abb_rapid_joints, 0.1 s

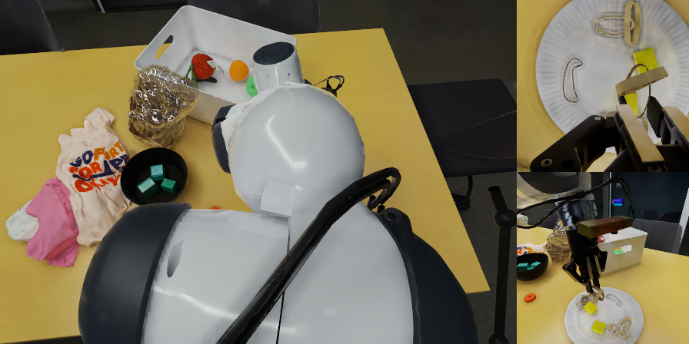R joints -3 -12 -18 -149 -23 135 -79, 379 -185 100, -9 -21 -97, -96 27 3, 25. Camera -7 -8 820, 47 -9 -88, -19 -98 0
MoveAbsJ [-2.6,-11.8,-18.2,-149.1,-22.6,135.4,-78.6], vmax, fine, tool0;
g_MoveTo 24.9;

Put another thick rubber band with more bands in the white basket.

MoveAbsJ [-2.5,-11.6,-18.3,-149.1,-22.5,135.9,-78.7], vmax, fine, tool0;
g_MoveTo 0.0;
